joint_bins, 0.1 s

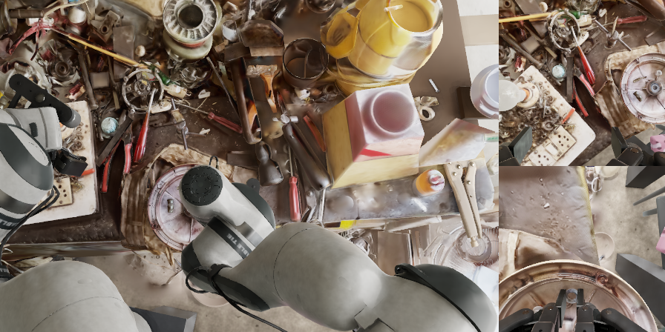R joints 49 30 7 -123 -7 151 145, 316 162 26, -1 -2 -100, -100 -8 1, 16. L joints -114 42 143 -156 -40 120 78, 352 444 274, 19 -9 -98, -40 -92 1, 89. Camera 187 60 1212, 21 4 -98, 20 -98 0

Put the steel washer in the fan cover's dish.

128 128 128 128 128 128 128 89 128 128 128 128 128 128 128 255
